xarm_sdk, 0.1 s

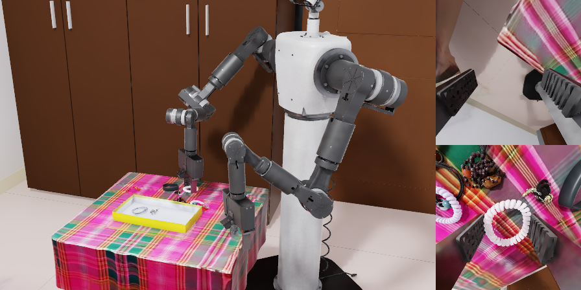R 468 -67 38, 3 0 -100, 14 -99 0, 50. L 469 445 90, -5 3 -100, 4 -100 -3, 80. Camera 989 1678 878, -32 -88 -34, -94 34 0
right.set_servo_cartesian([467.9, -66.9, 38.4, 179.9, -1.7, 8.1])
right.set_gripper_position(529)
left.set_servo_cartesian([468.8, 445.4, 90.1, -178.2, 2.9, 2.2])
left.set_gripper_position(850)

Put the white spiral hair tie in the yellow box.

right.set_servo_cartesian([468.9, -66.9, 52.4, 179.7, -2.0, 8.0])
right.set_gripper_position(475)
left.set_servo_cartesian([468.7, 445.5, 90.1, -178.2, 2.9, 2.3])
